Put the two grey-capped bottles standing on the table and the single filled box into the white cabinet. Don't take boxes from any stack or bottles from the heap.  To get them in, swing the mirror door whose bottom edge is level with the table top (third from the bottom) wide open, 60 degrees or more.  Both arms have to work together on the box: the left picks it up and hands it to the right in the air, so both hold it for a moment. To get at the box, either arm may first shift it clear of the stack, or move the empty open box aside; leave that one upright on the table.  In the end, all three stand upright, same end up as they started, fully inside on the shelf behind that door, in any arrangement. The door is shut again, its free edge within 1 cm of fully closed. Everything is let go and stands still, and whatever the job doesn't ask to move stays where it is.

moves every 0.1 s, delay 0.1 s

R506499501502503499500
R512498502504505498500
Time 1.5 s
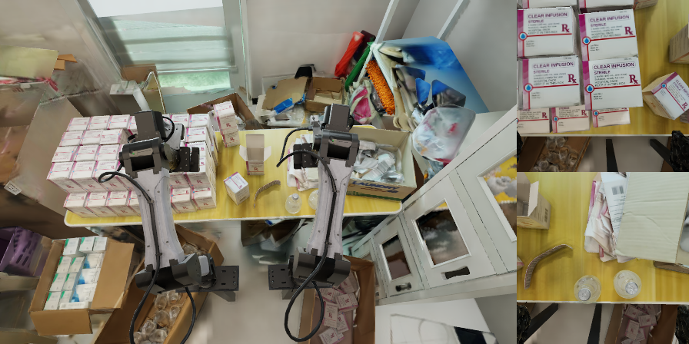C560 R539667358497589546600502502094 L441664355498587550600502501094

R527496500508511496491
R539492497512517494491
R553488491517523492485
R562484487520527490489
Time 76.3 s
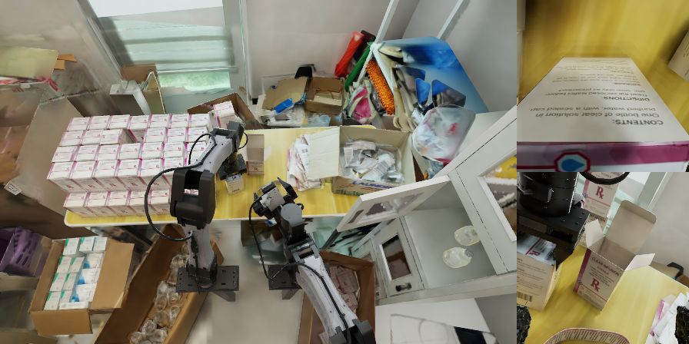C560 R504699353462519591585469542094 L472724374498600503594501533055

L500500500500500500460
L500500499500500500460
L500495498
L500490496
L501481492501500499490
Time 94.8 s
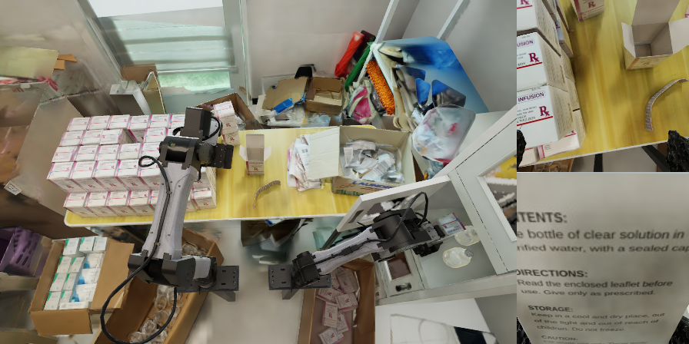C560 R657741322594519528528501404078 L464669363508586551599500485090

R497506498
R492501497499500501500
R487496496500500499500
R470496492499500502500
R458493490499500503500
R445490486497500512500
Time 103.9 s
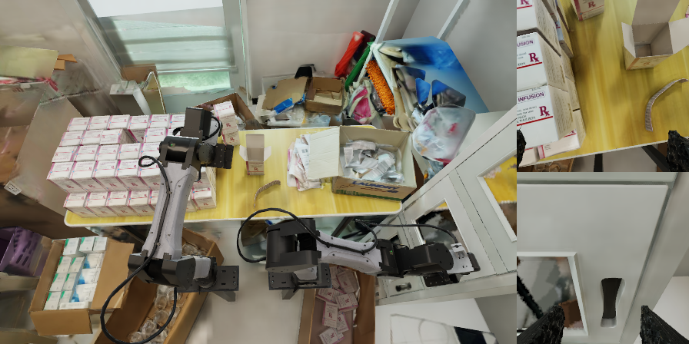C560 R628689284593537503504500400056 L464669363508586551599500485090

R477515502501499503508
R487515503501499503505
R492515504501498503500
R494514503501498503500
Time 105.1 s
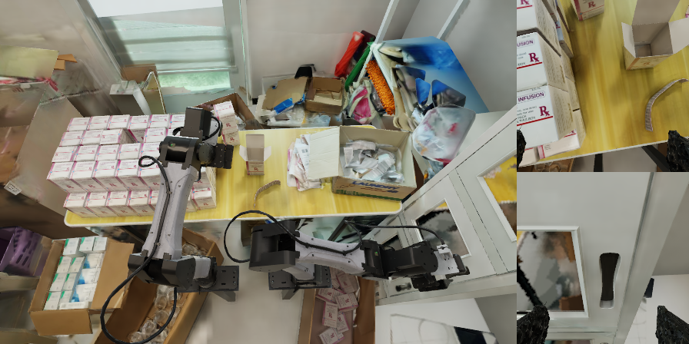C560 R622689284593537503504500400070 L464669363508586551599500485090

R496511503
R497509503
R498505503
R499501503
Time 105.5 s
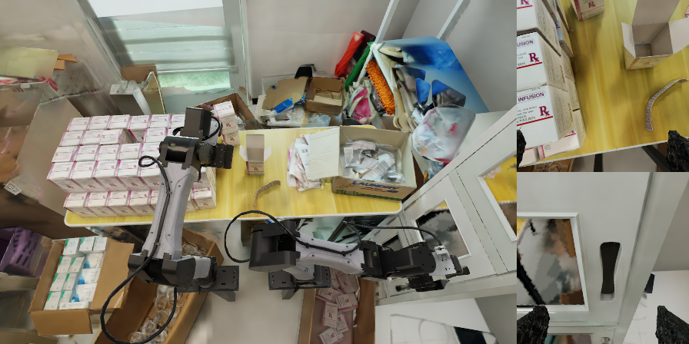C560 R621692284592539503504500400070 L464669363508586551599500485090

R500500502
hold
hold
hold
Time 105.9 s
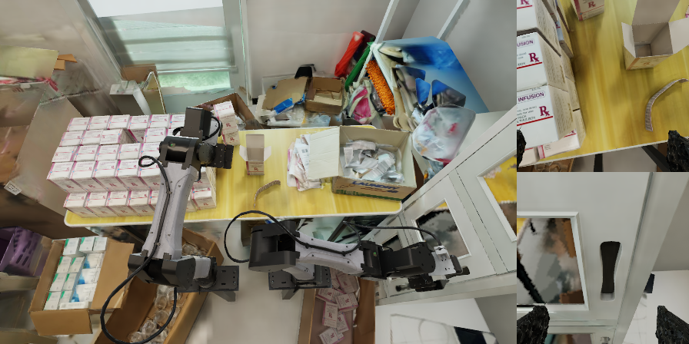C560 R621692284592539503504500400070 L464669363508586551599500485090

hold
hold
hold
hold
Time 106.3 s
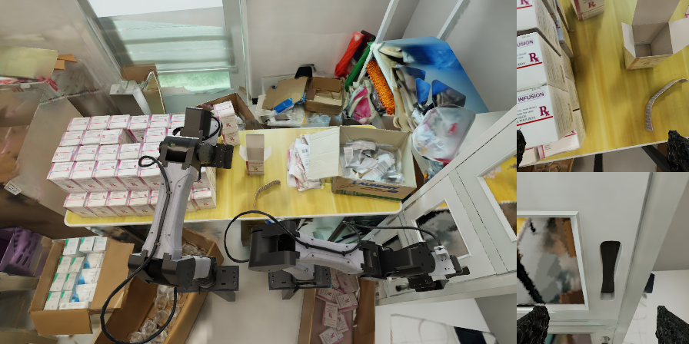C560 R621692284592539503504500400070 L464669363508586551599500485090

hold
hold
hold
hold
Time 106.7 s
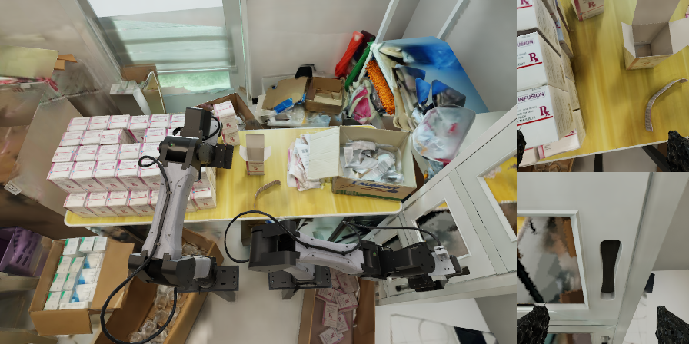C560 R621692284592539503504500400070 L464669363508586551599500485090

done
